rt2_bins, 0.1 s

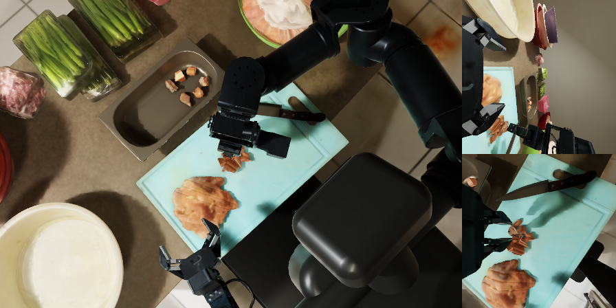R 333 -13 70, 4 0 -100, -51 86 -2, 32. L 260 222 139, 96 -16 -24, -17 -99 -1, 107. Camera 206 108 1012, 11 -11 -99, -68 -73 0

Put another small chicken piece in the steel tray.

0 124 128 127 128 128 131 176 128 128 128 128 128 128 0
